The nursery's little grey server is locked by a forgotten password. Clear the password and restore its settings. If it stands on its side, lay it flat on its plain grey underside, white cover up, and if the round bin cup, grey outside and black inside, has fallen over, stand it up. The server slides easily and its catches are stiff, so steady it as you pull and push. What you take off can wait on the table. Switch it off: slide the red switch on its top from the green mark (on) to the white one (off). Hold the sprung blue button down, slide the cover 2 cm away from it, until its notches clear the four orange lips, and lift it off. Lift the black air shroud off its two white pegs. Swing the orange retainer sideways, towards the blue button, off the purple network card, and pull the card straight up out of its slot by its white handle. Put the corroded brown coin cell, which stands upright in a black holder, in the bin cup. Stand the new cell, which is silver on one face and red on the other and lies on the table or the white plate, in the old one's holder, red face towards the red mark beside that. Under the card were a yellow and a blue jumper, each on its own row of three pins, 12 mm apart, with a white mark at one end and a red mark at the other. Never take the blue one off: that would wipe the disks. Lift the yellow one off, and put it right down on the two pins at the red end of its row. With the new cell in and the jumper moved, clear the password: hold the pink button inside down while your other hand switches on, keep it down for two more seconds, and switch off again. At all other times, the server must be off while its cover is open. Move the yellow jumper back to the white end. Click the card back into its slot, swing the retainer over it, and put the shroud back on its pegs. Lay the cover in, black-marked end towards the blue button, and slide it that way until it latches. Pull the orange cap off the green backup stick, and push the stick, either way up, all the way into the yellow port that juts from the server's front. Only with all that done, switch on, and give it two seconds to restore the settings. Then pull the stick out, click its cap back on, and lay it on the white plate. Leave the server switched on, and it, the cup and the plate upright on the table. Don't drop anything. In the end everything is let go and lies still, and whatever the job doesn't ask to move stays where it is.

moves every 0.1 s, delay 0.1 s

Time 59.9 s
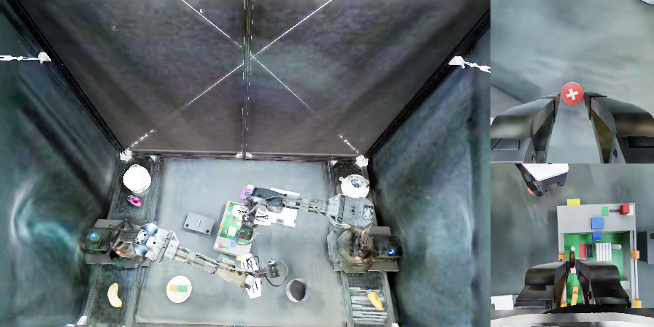C563 R514778317491596472595501470006 L516801279531593520471489595022

R537492488503503500495 L496488501509492493490
R523494493502502501495 L498491501507495495490
R522495491503502500495 L498491500507495495490
R528495488504503499495 L497491502508493494490
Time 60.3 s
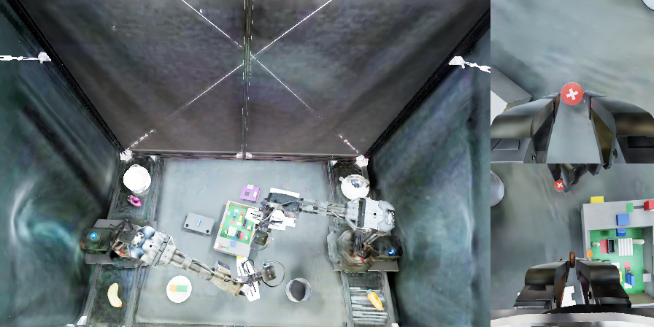C563 R523777314491596475594501467006 L515800280533589530463484591022

R534494484504503499495 L496490503509491494490
R521495488 L497492501507495496490
R520496487503501500495 L497492500507495495490
R525496485503502499495 L497492502508492494490
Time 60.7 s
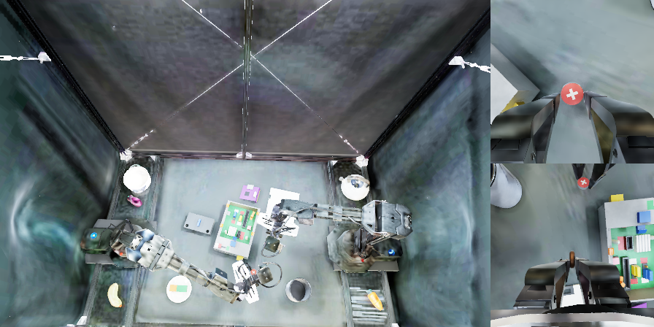C563 R534775310492598480593501464006 L514798280535584540454478586022

R531495480504503499495 L496492503510490494490
R530495475504503498495 L495494501511491494490
R526495471505503498495 L496494501511491494490
R524495469505503498495 L497493501511491493490
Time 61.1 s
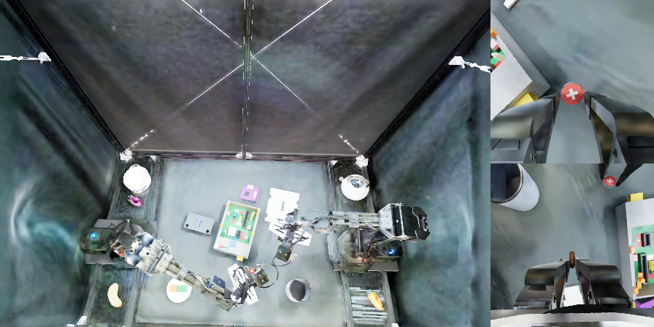C563 R545772302492599485591501459006 L511795281535577554442473577022

R521496467504503498495 L498493501511490493490
R520497465504502497495 L498493501511490493490
R518498464505502497495 L497494501511490494490
R514502462505502497495 L496493501511490493490
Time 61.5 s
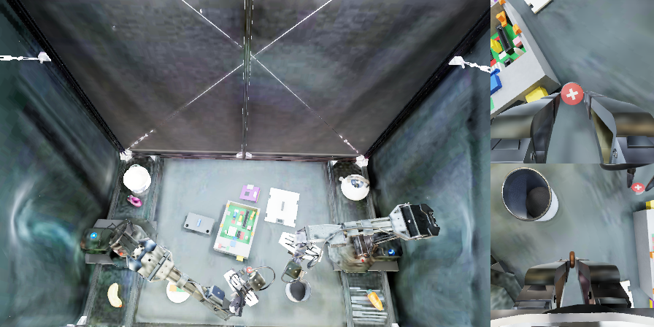C563 R553770290495599491589501455006 L509793282532567567430469565022

R510506461505502498495 L497492501511490493490
R508508461505502498495 L496493502511490493490
R506511462504502497495 L497493501510491494490
R502511466504502498495 L497494501509492494490
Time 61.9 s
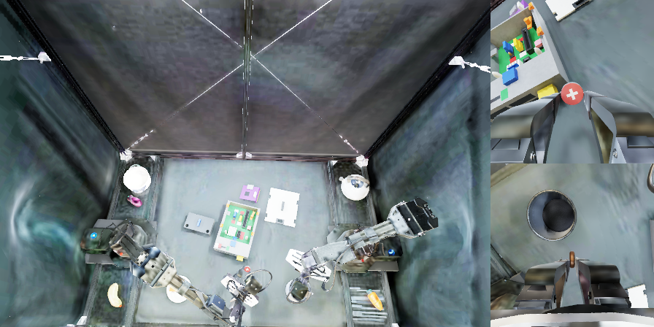C563 R559773276498600497587500451006 L506791282527555579420467550022

R498509471503501499495 L498495501507493495490
R496506475502501500495 L499495500506494496490
R495505478502501500495 L500496501505495496490
R494504482 L500496500505497497490
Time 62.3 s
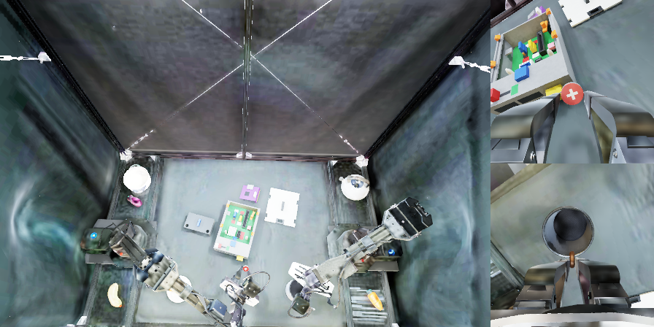C563 R560775268500600500586500449006 L505790283523549584416467542022

R494502488 L498495500507494495490
R493501493 L496493500510491493490
R493500494 L495493500510490493490
R493500495 L495492500510490493490
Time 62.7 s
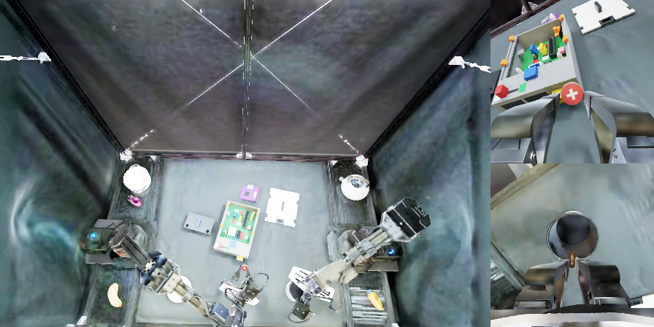C563 R560775267500600500586500449006 L504789283518541590411469532022

R493500495 L495493500511490493490
R493501495 L495493501511490493490
R495500496 L497494500507494495490
R497500497 L499496499503497497490
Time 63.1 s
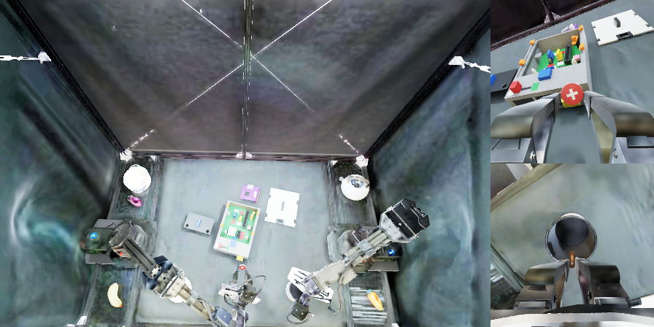C563 R559775266499600500586501449006 L502787284510530595406472518022

R498500499 L501497499
hold
hold
hold
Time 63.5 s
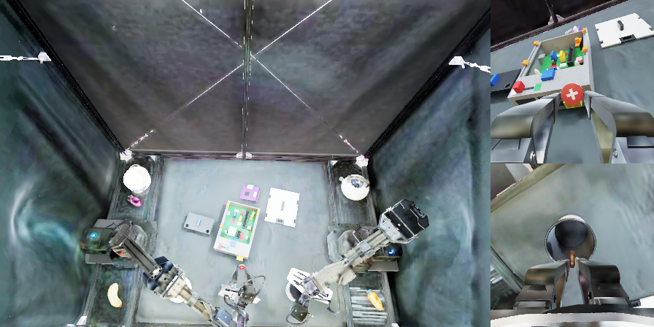C563 R559775266499600500586501449006 L502786283509529595406472518022

hold
hold
hold
hold
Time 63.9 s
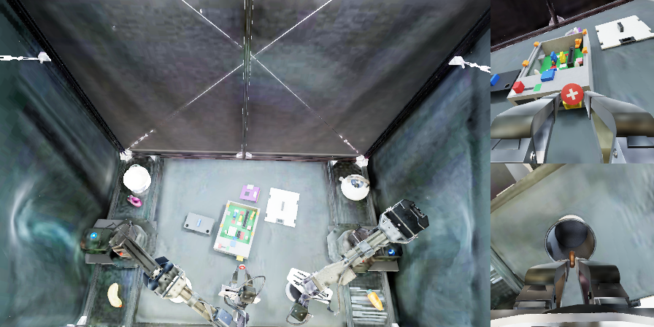C563 R558775266499600500586501449006 L502786283509529595405473517022

R498508494
R494517489
R496526491
R500530496
R503532501
